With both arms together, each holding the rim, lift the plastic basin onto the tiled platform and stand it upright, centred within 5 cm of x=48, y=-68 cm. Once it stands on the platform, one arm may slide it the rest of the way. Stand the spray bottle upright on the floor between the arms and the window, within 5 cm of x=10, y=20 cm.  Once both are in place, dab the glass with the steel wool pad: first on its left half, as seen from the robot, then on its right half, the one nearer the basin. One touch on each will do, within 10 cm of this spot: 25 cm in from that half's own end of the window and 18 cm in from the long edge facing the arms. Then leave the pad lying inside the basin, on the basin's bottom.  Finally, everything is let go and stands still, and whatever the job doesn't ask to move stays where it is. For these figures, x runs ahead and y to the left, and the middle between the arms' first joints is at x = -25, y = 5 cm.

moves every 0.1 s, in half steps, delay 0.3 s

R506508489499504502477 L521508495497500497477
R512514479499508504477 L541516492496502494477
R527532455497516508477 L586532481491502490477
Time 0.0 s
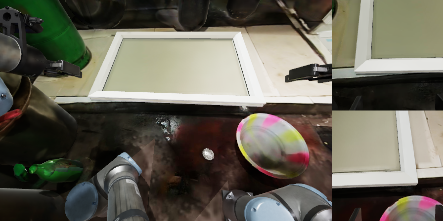C561 R597582320504586551600499493088 L413582332502587550600501494087

R541546434498522512490 L626546472487504484490
R554562411496530516487 L660558465484506481484
R565574394496536518500 L682568458480506478500
R571582383495540519500 L696572455479506475500
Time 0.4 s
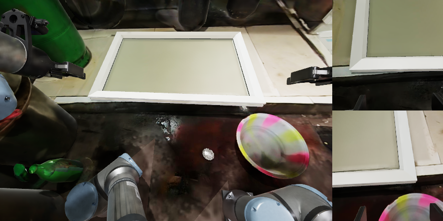C561 R599584317505586551599501489065 L419584331505588548600498493065

R574586376494542521500 L701574453477508475500
R574588374494542521500 L705574452477508475500
R575588372494542521500 L705576452477508475500
R575590372494542521500 L707576453477508475500
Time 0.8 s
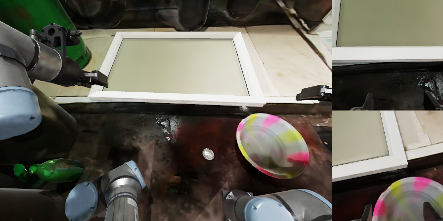C561 R607593304506587548596508474065 L441593326514590540599488491064

R575590372496544522500 L708578451477506475500
R575590372496544522500 L708578451477506475500
R575588372496544522500 L710578452477506475500
R575588372496544522500 L710576452477508475500
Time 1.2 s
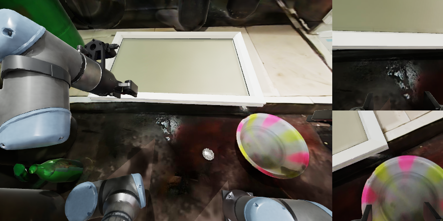C561 R616603289506589545589516457065 L466602321525592531597477489064

R575588372496542522500 L710576452477508475500
R575596378496542522500 L710576450476508474500
R573602382494542521500 L709576449476508474500
R568616402495538519500 L709576449476508474500
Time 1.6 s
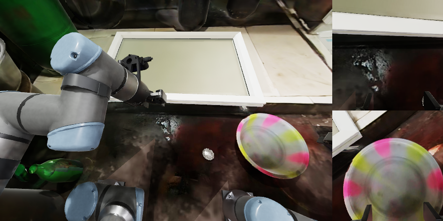C561 R625614274506590542578522442065 L491611315536591522593466489064

R564628419496536518500 L709576449477508475500
R552632447497528514500 L709578449477506475500
R541632470498522510500 L709578449477506475500
R529616490500514506500 L705586452479506477500
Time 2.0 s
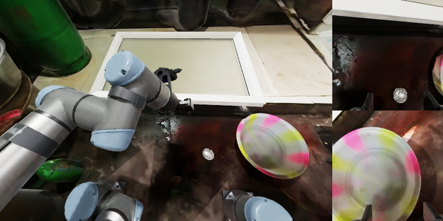C561 R634627261505592539565527429065 L516620310546588511589455490064

R519602505500510504500 L702594455480506478500
R511580510499506502500 L689602461484506481500
R506562513 L679612466487504484500
R503540510 L653610473490504488500
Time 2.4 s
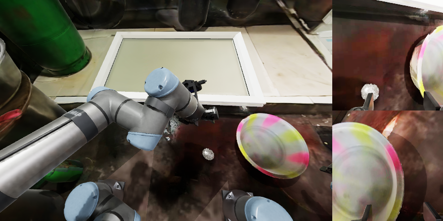C561 R639642257504592538558529424065 L540630304555583502583445493064

R502526505 L630606478493502491500
R501514503 L597588485496502494500
R502508501 L573570488
R500504500 L547546494
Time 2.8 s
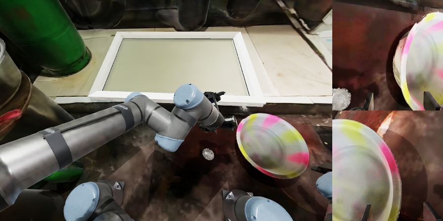C561 R640648259505592538556529423065 L561643301560580497580440494064

L529528498
L515514499
L508506501
L504502500
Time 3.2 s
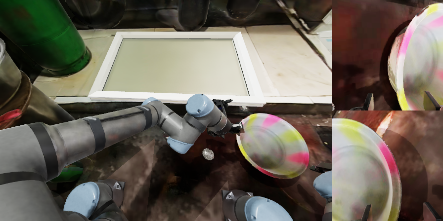C561 R640649259505592538556529423065 L569651299561579496579439495064

hold
hold
hold
hold
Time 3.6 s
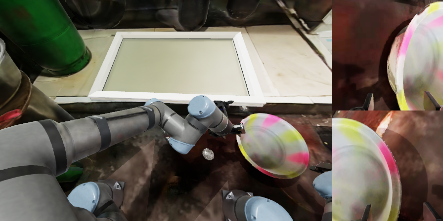C561 R640649259505592538556529423065 L570652299561579496579439494064

hold
R502516505 L510514497
R502532511 L521526495
R505564521 L541552492
R506588530 L559574490
R505598534 L565584490
R504600536 L569588491
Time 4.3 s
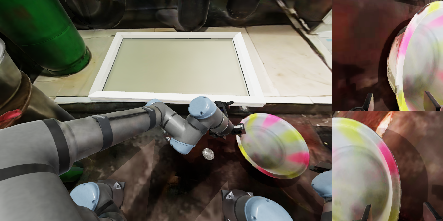C561 R640652260505592538556529423065 L572654299561579496579439494064

R503584531 L558574494
R501570526 L546562496
R502546518 L531542497
R500528511 L518526498
